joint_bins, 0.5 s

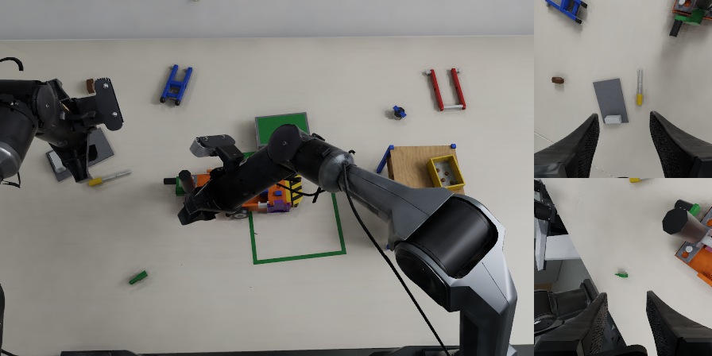R joints 40 120 -83 61 52 -30, 260 119 130, -19 74 -65, 47 -51 -72, 41. L joints 0 99 -74 2 57 70, 378 302 179, 30 4 -95, -90 -31 -30, 53. Camera 3 3 850, 41 -1 -91, -2 -100 0

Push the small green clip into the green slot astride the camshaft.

136 126 123 125 133 70 101 128 128 128 128 128 128 136
